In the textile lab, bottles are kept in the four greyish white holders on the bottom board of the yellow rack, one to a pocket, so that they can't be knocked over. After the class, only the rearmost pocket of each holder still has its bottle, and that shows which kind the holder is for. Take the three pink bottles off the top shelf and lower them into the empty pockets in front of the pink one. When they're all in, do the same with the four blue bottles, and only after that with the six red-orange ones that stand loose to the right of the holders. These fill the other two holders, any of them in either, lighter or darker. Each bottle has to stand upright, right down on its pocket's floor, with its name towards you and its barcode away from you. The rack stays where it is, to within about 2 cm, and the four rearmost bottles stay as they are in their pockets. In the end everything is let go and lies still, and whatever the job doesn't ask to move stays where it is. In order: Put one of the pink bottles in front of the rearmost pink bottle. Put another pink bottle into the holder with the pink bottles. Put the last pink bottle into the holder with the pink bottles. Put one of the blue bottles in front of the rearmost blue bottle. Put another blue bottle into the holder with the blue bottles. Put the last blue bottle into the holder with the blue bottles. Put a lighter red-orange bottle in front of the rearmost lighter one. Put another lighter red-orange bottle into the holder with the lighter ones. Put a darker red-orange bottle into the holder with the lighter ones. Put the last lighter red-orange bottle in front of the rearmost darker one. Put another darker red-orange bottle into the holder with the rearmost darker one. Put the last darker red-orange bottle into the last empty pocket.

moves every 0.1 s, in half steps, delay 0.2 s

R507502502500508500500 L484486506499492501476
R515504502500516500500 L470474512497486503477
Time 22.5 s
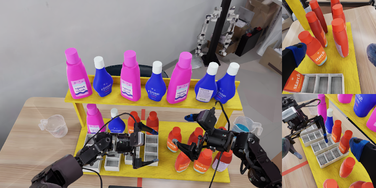C549 R530651342418532548550499586090e586633265 L516682342596527506499525403090e432658299

R521510499499520499500 L454460518497480503487
R524514500496522498500e501484472 L445462520496478504500e444460492
R521512499497520500500e498496474 L451466518496480504500e446454498
R521512499497522500500 L447468519497482508500
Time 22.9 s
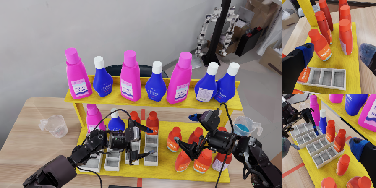C549 R533650343423530556558498581090e586631262 L512676345595528513507524403068e429657298

R524510500497524500500 L445458523497478506500
R525510501497526503500 L442454526496476504500
R525508501499526501500 L441454525496476504500e458454487
R525510501499526501500 L442454526496474504500e461450487
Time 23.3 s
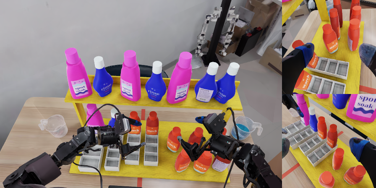C549 R537652343433531567570498571090e585633257 L502669348591531526521520404068e419649296

R525508501499526501500 L441454525495476507500
R525510501499526501500 L442452523494476505500
R525510501499524501500 L442450526496474504500
R525510501499524501500 L442450526497476503500
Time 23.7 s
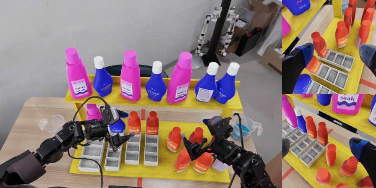C549 R543652344447530579583499555090e582638251 L490658354584535541538515409068e412640293

R525510501499526501500 L442452526497476503500
R523510501499526501500 L441450527496474504500
R523510501499526501500 L444450525494474503500
R521510499497524500500 L444448525496474501500
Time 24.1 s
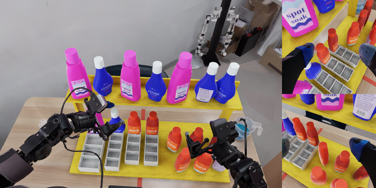C549 R547653345460530587591499542090e579640248 L481650358577538552551512415068e408634290

R521514499497524500500 L444448525496476501500
R521514499499524501500 L442448526497476503500
R520512501497524503500 L442446529497474500500
R520510501499524501500 L442446529497474500500
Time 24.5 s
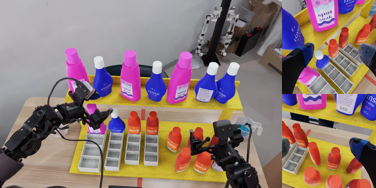C549 R553654345479529593597499522090e577643246 L469639363565543563566509425068e406629288

R518506502500524500500 L444446528497474500500
R515506502500524503500 L444446528497474500500
R514504503500524503500 L444446528496474498500e508506520
R514506503499524501500 L444444528497474497500e512510527
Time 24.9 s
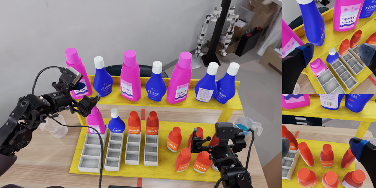C549 R558656346496530595600499504090e576645246 L458630367553546571578506438068e405626288

R511504503499518501500 L451448526496476496500
R506502503500514500500 L457458524494478497500
R504502502500512500500 L464456523500482497500
R501502501500508503500e480530505 L472462517500486497500
